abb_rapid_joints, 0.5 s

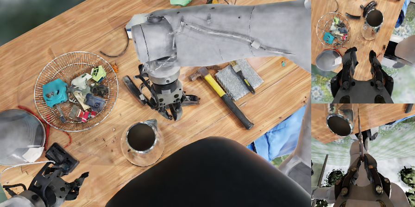R joints 58 -71 -59 -100 88 46 66, 301 -135 375, -42 13 -90, -29 -96 0, 9. L joints -3 -7 3 -134 9 -20 -42, 314 148 352, 23 -60 -77, -94 -33 -2, 34. Camera 177 -7 1089, 23 -15 -96, -55 -84 0
T_ROB_R: MoveAbsJ [57.7,-71.2,-59.3,-99.6,88.0,46.4,66.2], vmax, fine, tool0;
T_ROB_R: g_MoveTo 9.4;
T_ROB_L: MoveAbsJ [-3.3,-6.8,3.1,-134.3,9.4,-19.7,-42.1], vmax, fine, tool0;
T_ROB_L: g_MoveTo 34.0;

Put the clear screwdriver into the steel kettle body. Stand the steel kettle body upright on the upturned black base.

T_ROB_R: MoveAbsJ [56.3,-84.0,-51.0,-98.5,107.5,51.5,57.6], vmax, fine, tool0;
T_ROB_R: g_MoveTo 0.0;
T_ROB_L: MoveAbsJ [-3.1,-3.9,3.0,-133.3,8.9,-24.1,-40.0], vmax, fine, tool0;
T_ROB_L: g_MoveTo 34.8;
